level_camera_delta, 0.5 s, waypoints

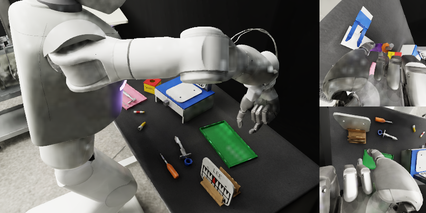R 296 616 629, -49 76 -43, -87 -45 22, 31, tips -50 -74 197, -48 -114 197, -30 -74 98, -9 -79 96, 11 -86 85. L -201 718 1290, 71 56 41, 51 -2 -86, 21, tips -48 80 195, -49 112 197, -25 80 101, -5 81 94, 14 86 83. Camera 819, 0 63 77, 100 0 0

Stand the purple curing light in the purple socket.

R500500500500500500501 L501522499500500500479t500500500i500500500
